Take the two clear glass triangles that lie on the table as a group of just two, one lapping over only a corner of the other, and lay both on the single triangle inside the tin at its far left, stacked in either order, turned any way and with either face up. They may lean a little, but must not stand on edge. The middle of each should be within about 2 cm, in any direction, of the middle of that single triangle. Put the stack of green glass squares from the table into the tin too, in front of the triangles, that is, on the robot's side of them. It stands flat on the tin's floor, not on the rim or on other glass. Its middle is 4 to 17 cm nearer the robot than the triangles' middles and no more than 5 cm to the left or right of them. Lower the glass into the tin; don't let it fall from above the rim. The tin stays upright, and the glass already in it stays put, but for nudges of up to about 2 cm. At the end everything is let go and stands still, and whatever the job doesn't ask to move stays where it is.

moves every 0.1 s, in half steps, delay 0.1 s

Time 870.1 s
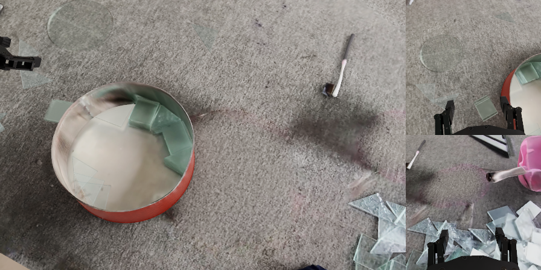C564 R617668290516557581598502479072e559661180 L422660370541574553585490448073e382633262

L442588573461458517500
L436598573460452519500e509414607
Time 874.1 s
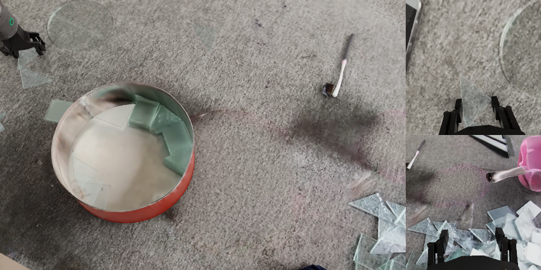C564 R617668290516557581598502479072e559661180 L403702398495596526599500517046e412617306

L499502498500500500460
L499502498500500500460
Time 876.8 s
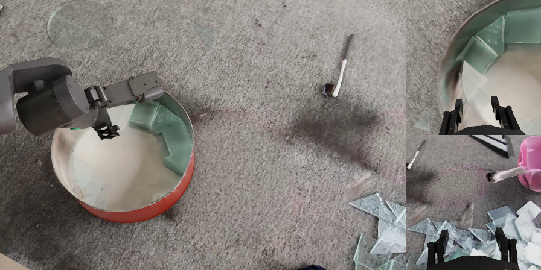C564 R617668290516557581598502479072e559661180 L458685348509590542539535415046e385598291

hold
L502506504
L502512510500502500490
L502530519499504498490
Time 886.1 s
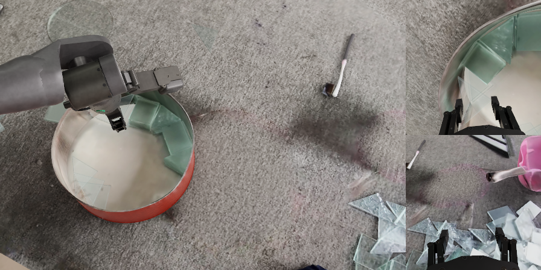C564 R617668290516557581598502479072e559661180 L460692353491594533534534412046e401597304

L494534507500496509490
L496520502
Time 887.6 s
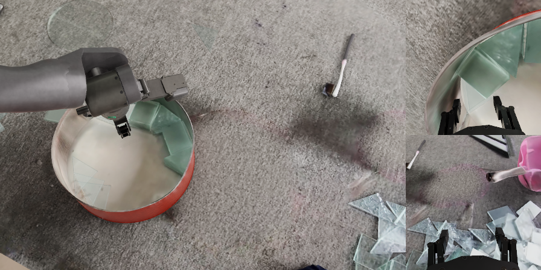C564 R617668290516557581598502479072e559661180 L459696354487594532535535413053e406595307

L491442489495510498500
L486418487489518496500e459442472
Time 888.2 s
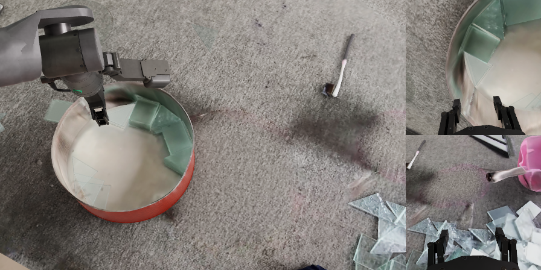C564 R617668290516557581598502479072e559661180 L451678354498597523513523404056e395581298

L364486528474546505514e449504452
L369512524474544505509e466520471
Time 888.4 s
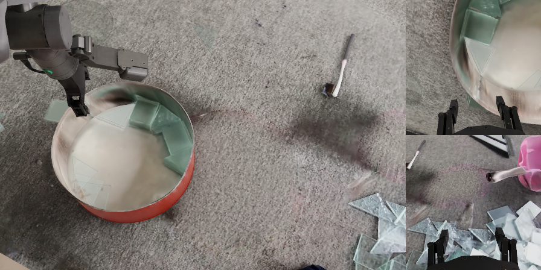C564 R617668290516557581598502479072e559661180 L440676356500599514494514401065e390580294

L416542517481526502507
L458562509485516500500
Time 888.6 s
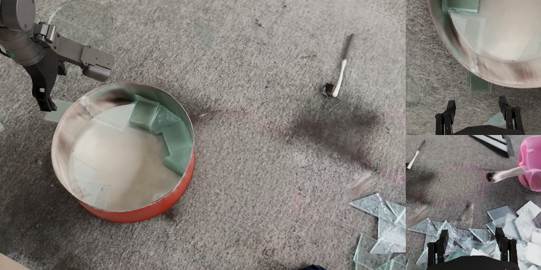C564 R617668290516557581598502479072e559661180 L430679359501600507484507402071e389582294

L481566502487510501500
L489562500493504503500e513538520
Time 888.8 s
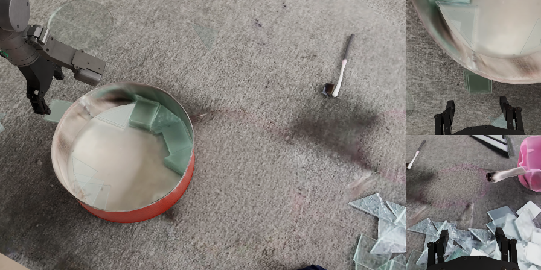C564 R617668290516557581598502479072e559661180 L428686359501600502480502402072e391584296

L497544499e501542508
L502532495
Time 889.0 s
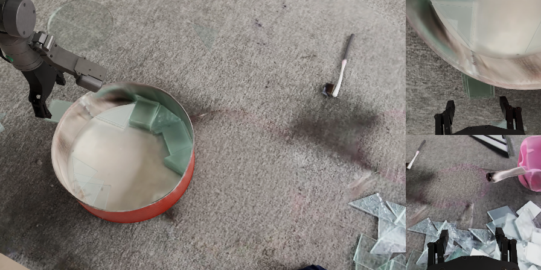C564 R617668290516557581598502479072e559661180 L428691359500600501478501402072e392586297

L499516498
L500504500
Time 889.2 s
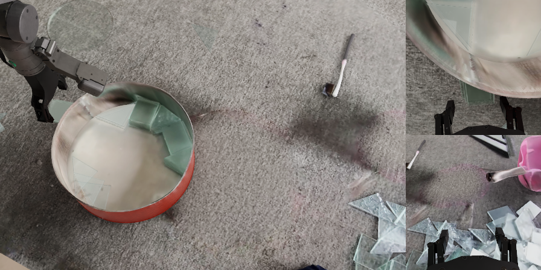C564 R617668290516557581598502479072e559661180 L427693358500600501479500402072e392588298

hold
hold
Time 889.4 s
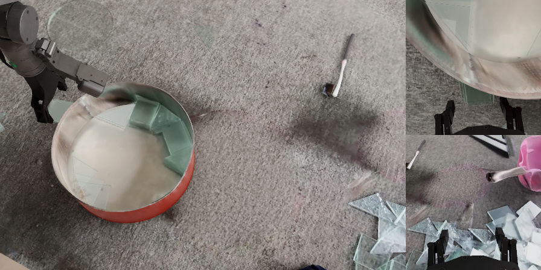C564 R617668290516557581598502479072e559661180 L428693359500600501479501402072e392588298

L502508499
L499516498
L499534498
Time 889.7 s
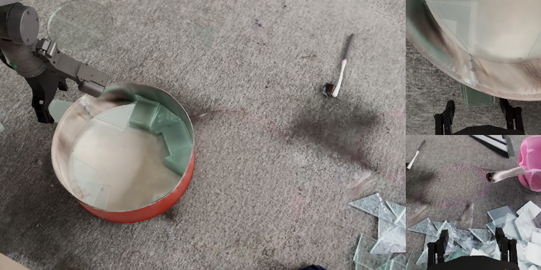C564 R617668290516557581598502479072e559661180 L428694359500600501479501402072e393588298

L500548500e508530508
L498540496e504530505
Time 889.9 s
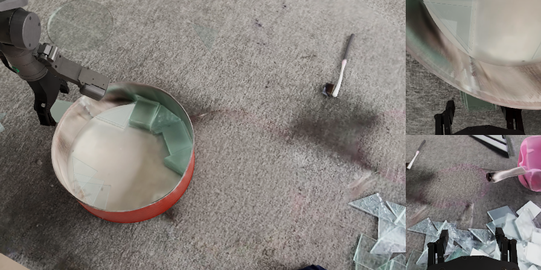C564 R617668290516557581598502479072e559661180 L428699359500600501478501402072e393590299

L498526494
L497512499499500498460
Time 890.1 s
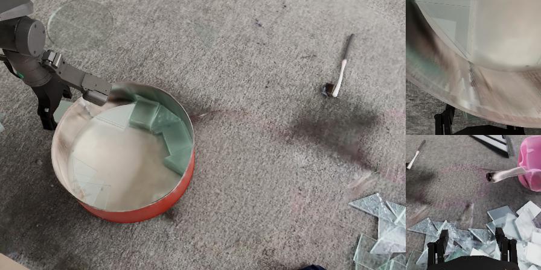C564 R617668290516557581598502479072e559661180 L427701358500600501479501402072e394592299

L500506500499500498460
L501504502500500500460
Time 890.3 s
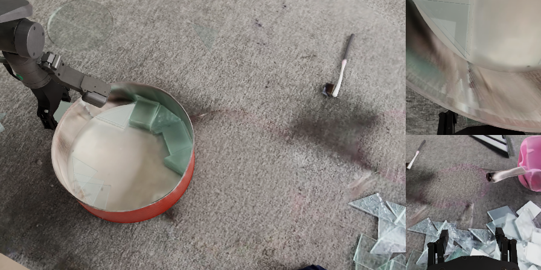C564 R617668290516557581598502479072e559661180 L427702358501600500479501402060e394593299

L500504500500500500460
L499502498500500500460
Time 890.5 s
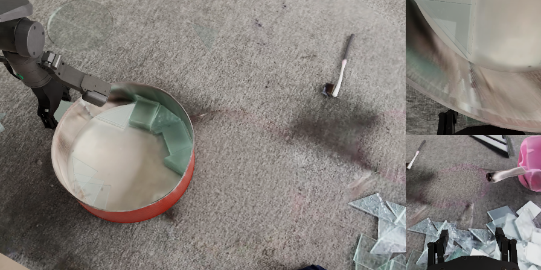C564 R617668290516557581598502479072e559661180 L428702359501600501479501402060e394593299

L499502498
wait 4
L499490498
L499478498
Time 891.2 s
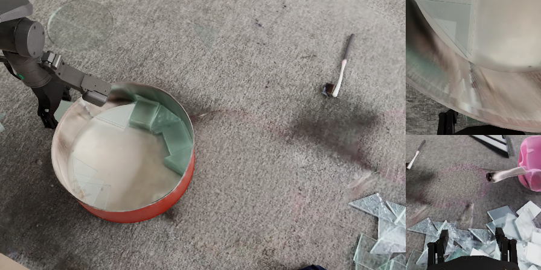C564 R617668290516557581598502479072e559661180 L428702358501600500478500402060e394592299

L501442502499500498490
L502414504498502496490
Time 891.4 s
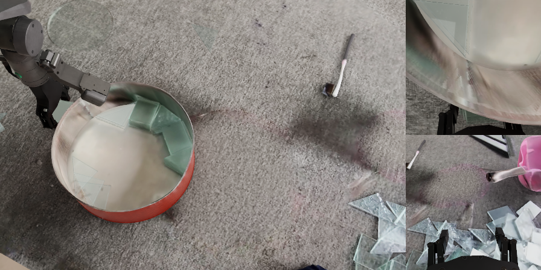C564 R617668290516557581598502479072e559661180 L427697357501600499478499402060e392591297

L507394506501500493490
L512386503500500491490
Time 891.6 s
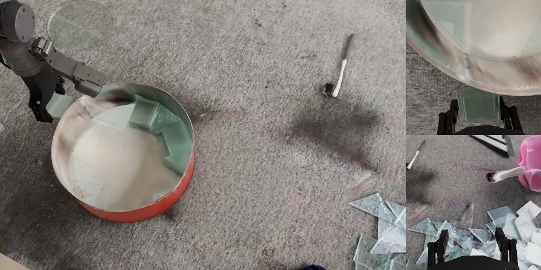C564 R617668290516557581598502479072e559661180 L427687357502600498478499403060e389590295

L532406488500486491490
L551430476500474491490
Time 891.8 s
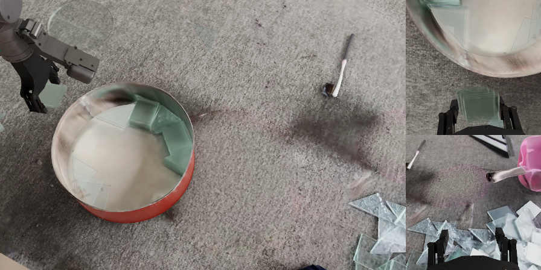C564 R617668290516557581598502479072e559661180 L430677356505600498483499402060e387588292

L574464450497460493490
L591484439495448493490
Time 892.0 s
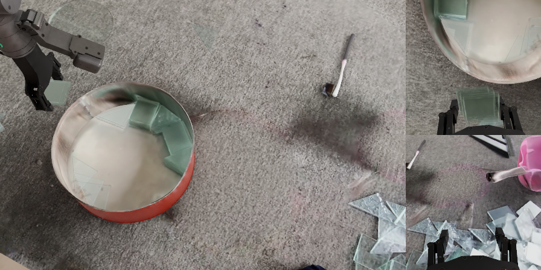C564 R617668290516557581598502479072e559661180 L437673352508600498498498400060e386588291

L593510434495448498490
L586526437494448502490
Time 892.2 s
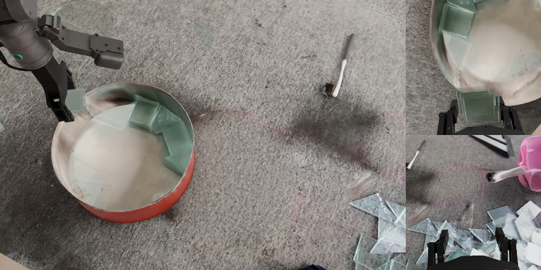C564 R617668290516557581598502479072e559661180 L447674345511599498519496402060e387589293

L561550450497458508490
L538566466501468513490
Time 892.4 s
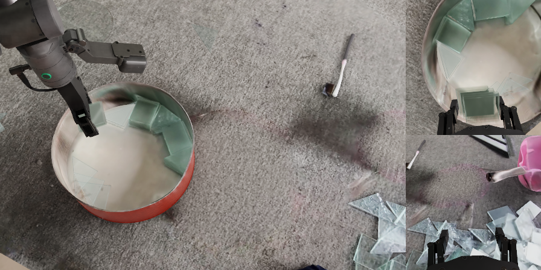C564 R617668290516557581598502479072e559661180 L454678339510599498535495407060e390589295

L511584484503476516490
L498596494503484518490e545512539
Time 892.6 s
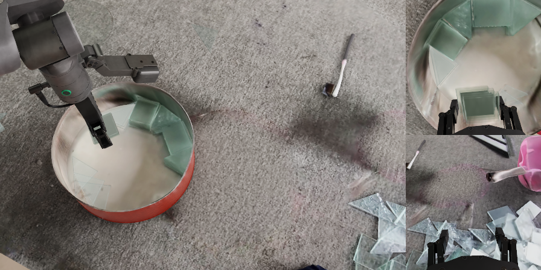C564 R617668290516557581598502479072e559661180 L456685338506600501544498410060e394590299

L492586492500494511490e539508531
L493566499
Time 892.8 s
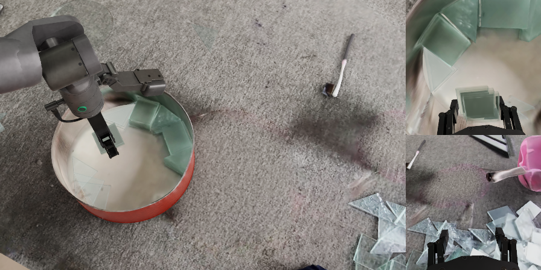C564 R617668290516557581598502479072e559661180 L456695337501600501546500411060e397591302

L496540502
L497520499
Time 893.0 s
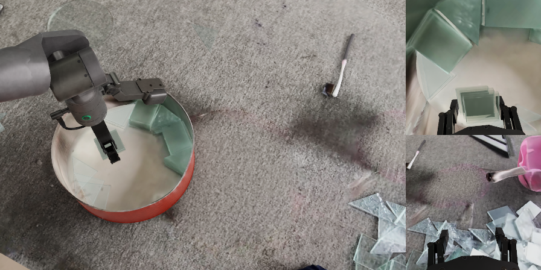C564 R617668290516557581598502479072e559661180 L455699337501600501546500411060e399591303

L501510502
L501508502e512490508
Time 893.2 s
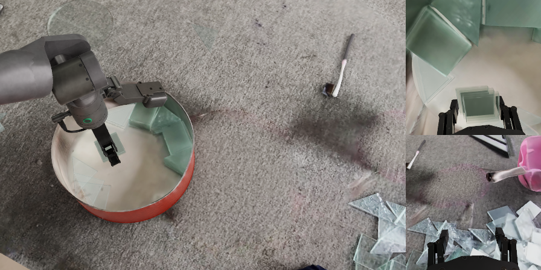C564 R617668290516557581598502479072e559661180 L455701337501600500546500411060e399591303

L501504502e511488506
hold
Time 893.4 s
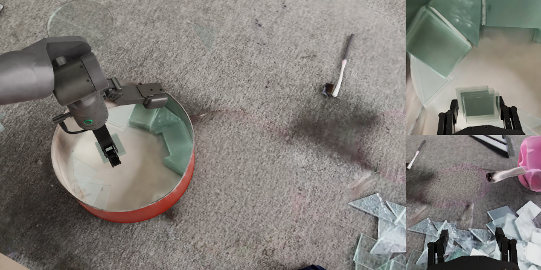C564 R617668290516557581598502479072e559661180 L455701337501600500546500411060e400591304

hold
hold
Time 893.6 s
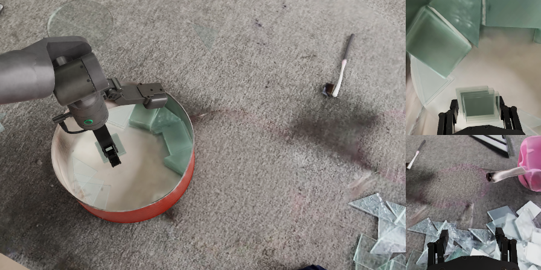C564 R617668290516557581598502479072e559661180 L455701337501600501546500411060e400590304

L501500502500500500514
L501498502500500500509
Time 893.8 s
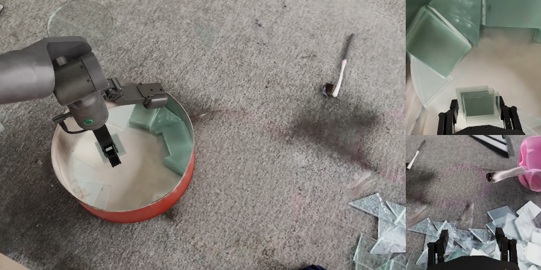C564 R617668290516557581598502479072e559661180 L455701337501600501546500411061e400590304

L501498502500500500507
hold
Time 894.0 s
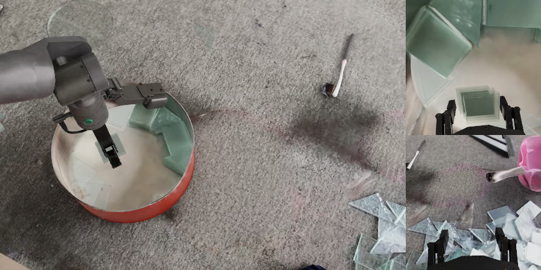C564 R617668290516557581598502479072e559661180 L455701337501600501546500411068e400590304

L500482500
L500468500
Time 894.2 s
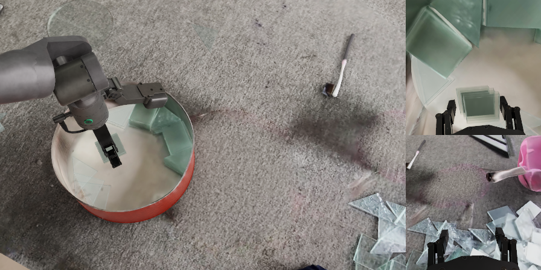C564 R617668290516557581598502479072e559661180 L455700337500600500546500411068e400590304

L503430501510494498500
L505396502518486497500
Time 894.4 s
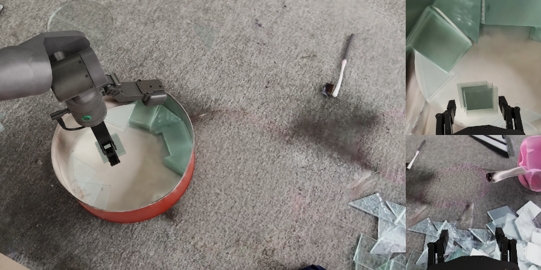C564 R617668290516557581598502479072e559661180 L455694337500600503548502412068e397589301

L518382501524486496500
L527382497527486497500
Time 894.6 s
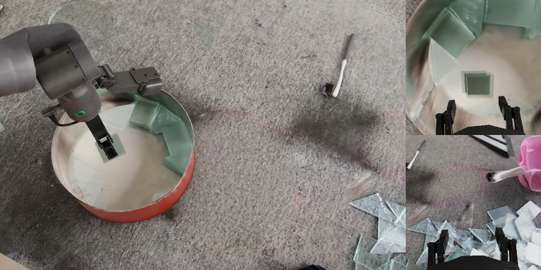C564 R617668290516557581598502479072e559661180 L456682337500599511554509416068e393587298

L525414493521490498500
L521444498516492497500
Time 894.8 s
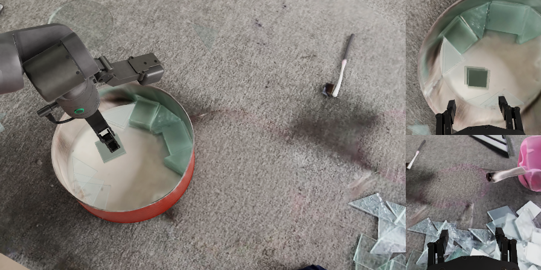C564 R617668290516557581598502479072e559661180 L459673336501598519558515420068e391585296

L508476499508496499500
L503492501
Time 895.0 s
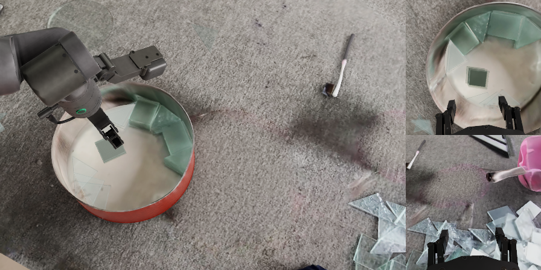C564 R617668290516557581598502479072e559661180 L460670336501598522559517421068e390584295

hold
hold
